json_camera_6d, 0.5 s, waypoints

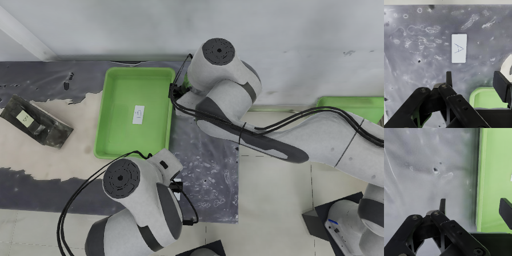R -18 -88 918, -22 22 95, -97 -14 -19, 69. L -83 172 811, 11 25 96, -99 -2 12, 55. Camera 999, -12 -25 -96
{"right": {"position": [-0.018, -0.088, 0.918], "rotation": [-0.090, 0.967, -0.240, -0.972, -0.138, -0.191], "gripper": 0.069}, "left": {"position": [-0.083, 0.172, 0.811], "rotation": [-0.052, 0.967, -0.249, -0.992, -0.023, 0.120], "gripper": 0.055}}

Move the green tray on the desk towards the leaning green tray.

{"right": {"position": [-0.050, -0.080, 0.910], "rotation": [-0.069, 0.965, -0.253, -0.971, -0.123, -0.205], "gripper": 0.068}, "left": {"position": [-0.083, 0.172, 0.811], "rotation": [-0.052, 0.967, -0.249, -0.993, -0.023, 0.119], "gripper": 0.054}}
